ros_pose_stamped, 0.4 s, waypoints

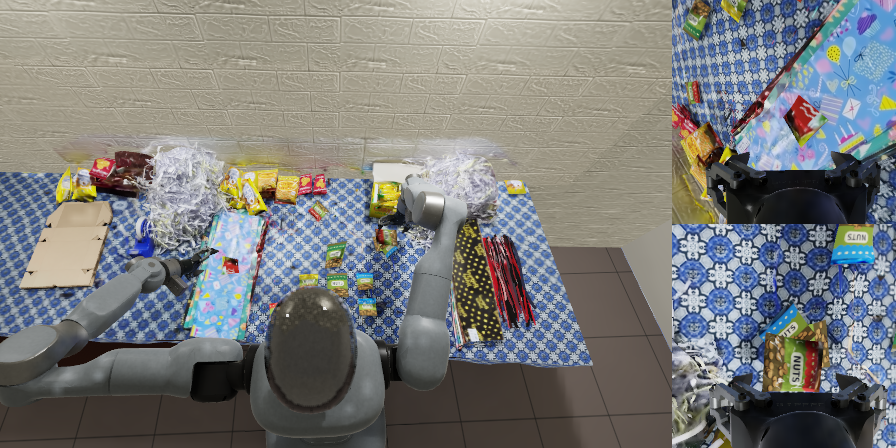R 563 -294 66, -4 17 -98, 4 98 17, 101. L 420 402 161, 49 -33 -81, -50 65 -57, 101. Camera -90 -27 1339, 48 -3 -88, -4 -100 1
right_pose: {position: {x: 0.5630, y: -0.2942, z: 0.0662}, orientation: {x: -0.019, y: -0.996, z: -0.087, w: 0.021}}
right_gripper: {position: 0.1012}
left_pose: {position: {x: 0.4195, y: 0.4020, z: 0.1608}, orientation: {x: -0.332, y: 0.891, z: -0.253, w: 0.180}}
left_gripper: {position: 0.1013}

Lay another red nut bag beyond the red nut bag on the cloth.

right_pose: {position: {x: 0.5618, y: -0.2831, z: 0.0161}, orientation: {x: -0.017, y: -0.996, z: -0.088, w: 0.018}}
right_gripper: {position: 0.0962}
left_pose: {position: {x: 0.4197, y: 0.4021, z: 0.1610}, orientation: {x: -0.333, y: 0.891, z: -0.253, w: 0.180}}
left_gripper: {position: 0.1016}
